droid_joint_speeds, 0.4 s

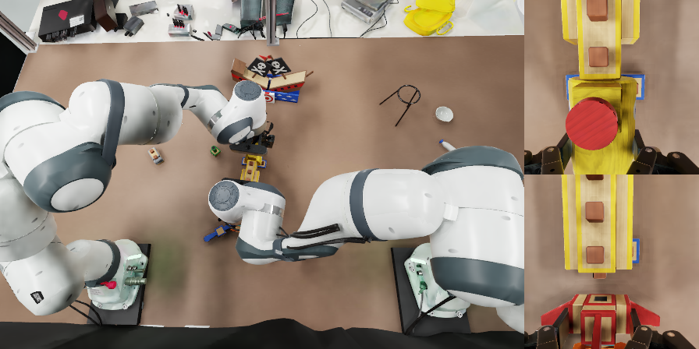R joints 74 36 4 -103 -4 139 88, 142 109 57, 0 0 -100, -16 -99 0, 63. L joints -44 33 -4 -110 4 143 138, 420 65 48, 0 0 -100, 17 99 1, 64. Camera 10 0 946, 31 4 -95, 1 -100 -4

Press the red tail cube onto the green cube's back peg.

[-0.03, 0.00, -0.01, 0.01, 0.01, -0.01, -0.05, 0.74, 0.00, 0.00, 0.00, 0.00, 0.00, 0.00, 0.00, 0.73]
